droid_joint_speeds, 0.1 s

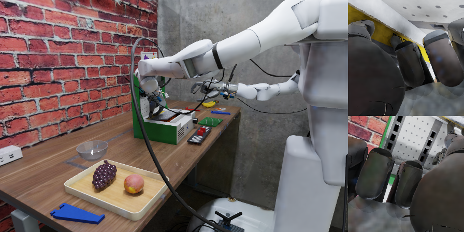R joints -80 -47 -28 -134 -70 -32 -19, 464 -90 197, 72 37 -59, -68 15 -72, 46, tips -23 -129 249, -21 -186 251, -3 -137 150, 18 -140 143, 34 -152 127. L joints -4 37 65 -70 113 -42 48, 649 74 102, 58 -4 -81, 6 -99 9, 29, tips -45 147 237, -45 184 237, -19 146 142, 0 150 132, 19 159 122. Camera 42 970 418, 45 -85 -28, -88 -47 0

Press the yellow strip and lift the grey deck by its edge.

[0.26, 0.16, -0.25, 0.19, -0.27, -0.03, 0.10, 0.52, 0.000, 0.000, 0.000, 0.000, 0.000, 0.000, 0.000, 0.000, 0.000, 0.000, 0.000, 0.000, 0.000, 0.000, 0.000, 0.01, -0.02, 0.01, 0.03, 0.01, 0.02, 0.01, 0.70, 0.000, 0.000, 0.000, 0.000, 0.000, 0.000, 0.000, 0.000, 0.000, 0.000, 0.000, 0.000, 0.000, 0.000, 0.000]
